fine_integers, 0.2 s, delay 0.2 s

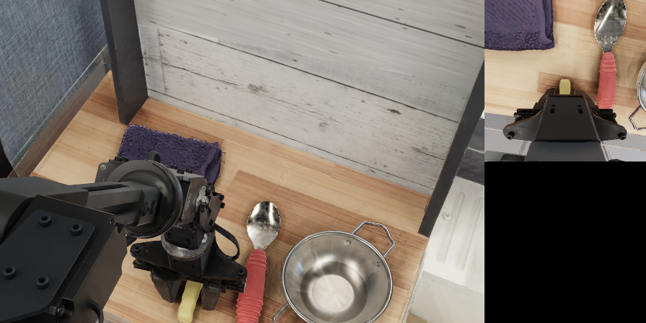R 247 29 14, -2 0 -100, 19 -98 0, 29. Camera 6 -132 600, 54 25 -81, 42 -91 0
24670,2882,1394,-31267,-2944,304,2946

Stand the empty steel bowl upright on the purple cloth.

24958,1791,4545,-30872,-3045,312,2996
